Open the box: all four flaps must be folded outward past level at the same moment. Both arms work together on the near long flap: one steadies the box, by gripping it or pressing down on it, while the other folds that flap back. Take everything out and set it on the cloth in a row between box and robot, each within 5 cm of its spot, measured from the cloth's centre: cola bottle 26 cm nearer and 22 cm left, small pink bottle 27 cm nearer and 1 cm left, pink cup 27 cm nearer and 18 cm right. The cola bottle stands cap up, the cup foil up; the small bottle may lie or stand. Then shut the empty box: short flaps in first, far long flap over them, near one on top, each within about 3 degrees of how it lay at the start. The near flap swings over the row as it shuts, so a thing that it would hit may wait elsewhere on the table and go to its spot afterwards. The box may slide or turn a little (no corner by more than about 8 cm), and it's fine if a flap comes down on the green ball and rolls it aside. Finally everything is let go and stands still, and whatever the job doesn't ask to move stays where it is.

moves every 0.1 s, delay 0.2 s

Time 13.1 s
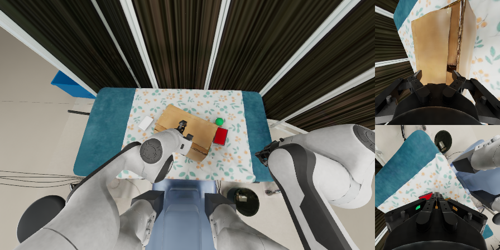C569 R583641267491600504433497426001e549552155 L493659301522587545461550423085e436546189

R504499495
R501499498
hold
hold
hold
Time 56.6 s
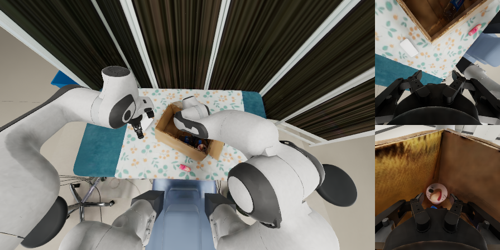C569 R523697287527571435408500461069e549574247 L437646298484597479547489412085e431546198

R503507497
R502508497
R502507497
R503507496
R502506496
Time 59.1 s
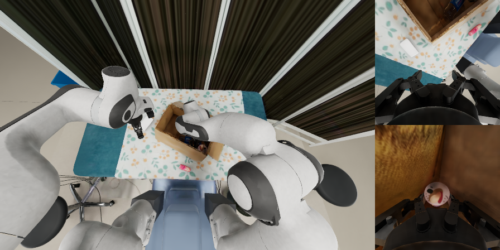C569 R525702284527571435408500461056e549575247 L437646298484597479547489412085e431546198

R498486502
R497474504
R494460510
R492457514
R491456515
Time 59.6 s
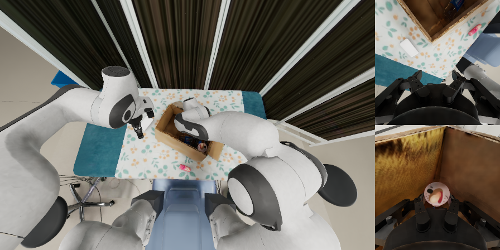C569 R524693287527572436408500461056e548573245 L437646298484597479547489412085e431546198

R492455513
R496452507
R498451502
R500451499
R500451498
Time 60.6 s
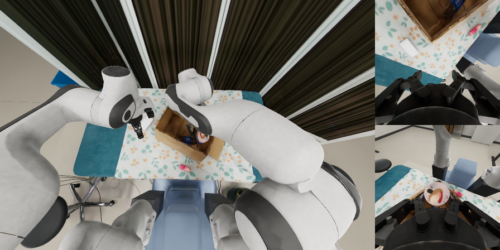C569 R520657292527571435408500461056e547564235 L437646298484597479547489412085e431546198

R500498499
hold
hold
R506496490501508500490 L500500500499500500489
R511494481501516500490 L500500500499500500489
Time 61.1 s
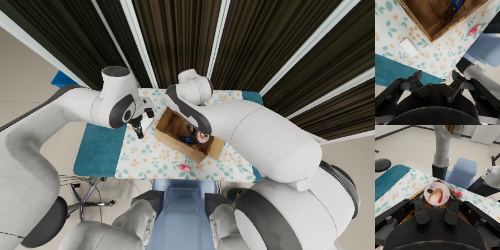C569 R520657293527571435408500461056e548563234 L437646298484597479547489412085e431546198

R515493477500520501490 L500500500500500500493
R513494478500519501490
R509496478500518500490
R510496477501519500490
R511496477501519500490
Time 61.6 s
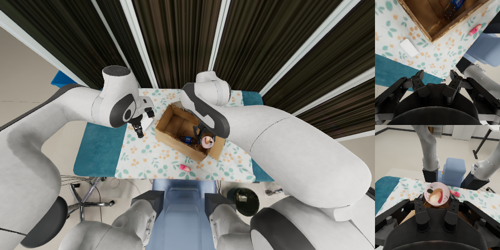C569 R526653282505571430400500493056e552557225 L437646298484596479547489412074e431546198

R512498477501519501490
R511499477500518500490
R511500478500519500490
R510501479501519500490
R511502478501519501490
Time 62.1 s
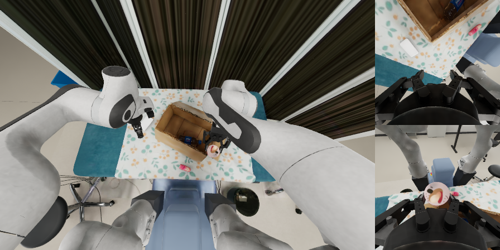C569 R533652271481571433404501528056e555550210 L437646298484596479547489412074e431546198

R511503477501518500490
R511505478500519500490
R510506480501519500490
R511507480501519500490
R508507484501516500490 L515501500498505501500
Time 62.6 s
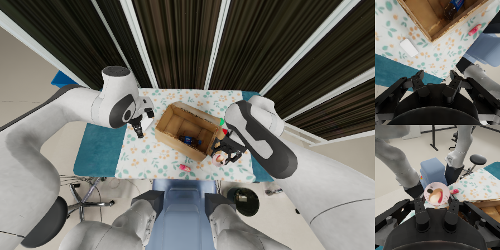C569 R539654260458571444420500560056e555547195 L437646298484596479547489412074e431546199

R505508487500513500490 L530502501496510501500
R504509491500512500490 L539503502495511502500
R503505495500507500490 L521502503497505501500
R503505494501508500490 L517501501497505500500
R503508495500511500490e489501491 L525500500496508500500
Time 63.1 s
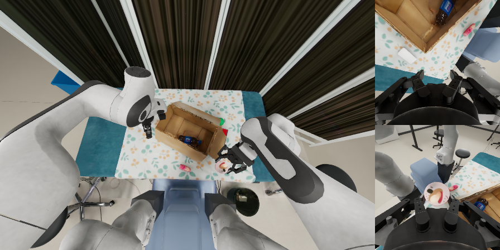C569 R542657254447572455435500576056e554546185 L449647298479595478536486408074e434547202

R505512491501513500490e487501489 L539502501496510501500
R503508494501507500490 L524502502497506501500
R500508497501507499490 L518501502497505501500
R500511497500511500490 L523500502496508501500
R504517494500513500490 L538502502496511501500
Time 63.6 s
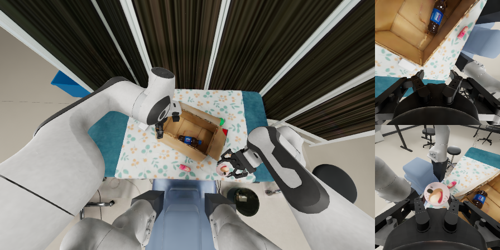C569 R544661252440572465450500587056e550546181 L461648298475594476523481404074e438548208

R502510496500507500490e490501499 L524503501497506501500
R500509500500507499490e488501501 L517501502497505501500
R500513500500511500490 L523500502496509501500
R502520496501513500490 L539502502496511501500
R501513497501507500490 L524503501497506501500
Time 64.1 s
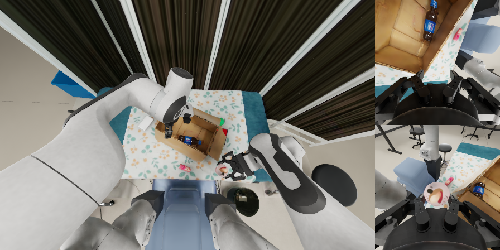C569 R545668251434572477467501595056e548547181 L476649298470592475507476403074e443550214

R499511501500507500490 L517501503497505501500
R499515502500511500490e492501506 L523500502496508501500
R500524499500513500490e493500509 L539503501496511502500
R501515498500507499490 L524503501497506502500
R500514502500508499490 L516507503497506501500
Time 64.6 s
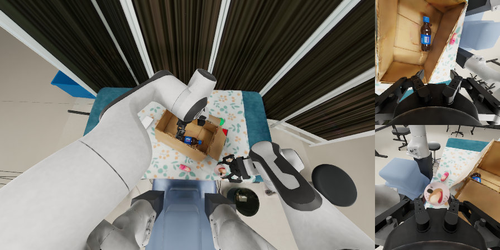C569 R545677250431571490486501599056e547547182 L493650298464590475492471405074e449554221

R499520503500513500490 L519512503496509500500
R499524499501512500490 L526515501496509501500
R500522499501510500490 L517523501498504501500
R500518503500512499490e502500513 L505528503
R499522500500513499490e505500517 L504535502
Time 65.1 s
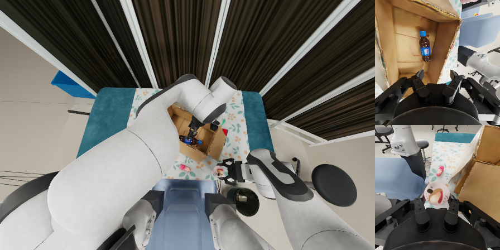C569 R545686250430572503505500600056e549546187 L502657299460588476481466408074e456559228

R499523499500510500490 L505538500
R501521501500507500490 L503535501
R501520502500505500490 L499531501
R500513501501504499490 L499520501
R499509500 L500517501
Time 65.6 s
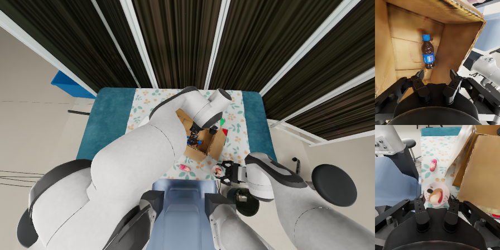C569 R545696251432572515522501598056e555547195 L503675299460588476481466408074e459564233

R499508500 L501515501
R500510499 L500518501
R501509500 L500516501
R501506501 L500510501
R501504500 L500508501
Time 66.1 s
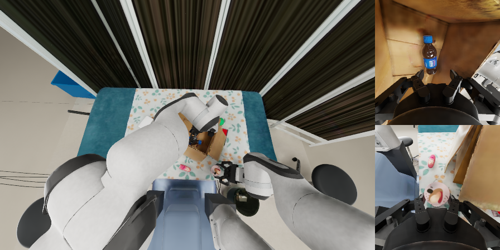C569 R545701250432572516523500597056e559548201 L503683299460588476481466408074e461566236

R500505500 L500508501
R500505499 L500509501
R501505500 L500509500
R501504500 L500508500
R501503500 L500505501
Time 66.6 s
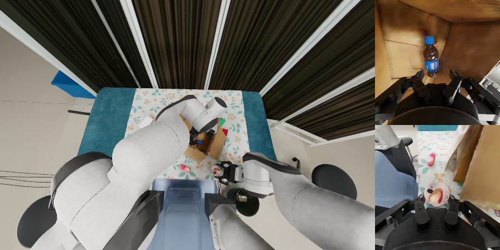C569 R545703250432572516523500597056e562549205 L503687299460588476481466408074e462568237

L500502501
hold
hold
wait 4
R500500500500500500529
R500499500500500500529
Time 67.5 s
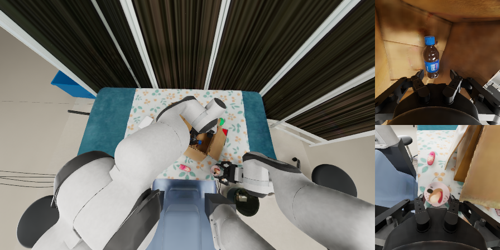C569 R545704251433572516523500597056e563549206 L503688299460588476481466408074e462568237

R499499500500500500529
R499499500500500500521
R500499500500500500512
hold
R506485498
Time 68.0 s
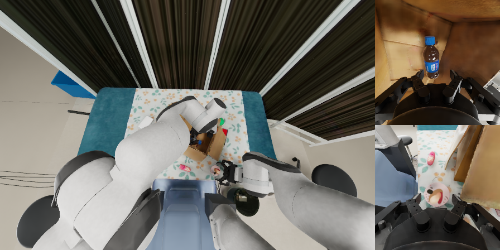C569 R545704251433572516523500597085e561548203 L503688299460588476481466408074e462568237

R512472497
R512471496
R509473498500496500500
R510472501501492500500
R511473503502494500500
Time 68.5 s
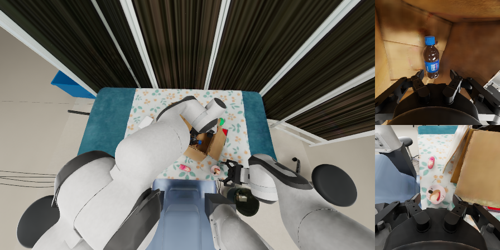C569 R549693250433572515521499598085e552547192 L503688299460588476481466408074e462568237

R509473503503492500500
R507473504503487499500
R509474507503490499500
R509475509503490500500
R510477510504486499500e495501505
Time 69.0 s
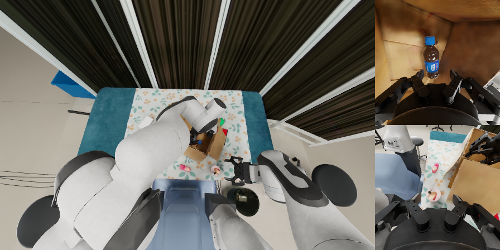C569 R554678254432572508503492600085e546547184 L503688299460588476481466408074e462568237

R509480511503490499500e495501507
R508484514501490500500
R508489515500485500500
R513486529500482499500
R514487532500482499500
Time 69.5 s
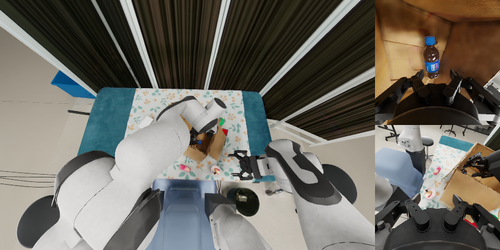C569 R558670260432573496480486597085e547547188 L503688299460588476481466408074e462568237

R512492529500483499500
R511493530500483499500
R508495519499490500500
R508497518499490500500
R510498523501485499500
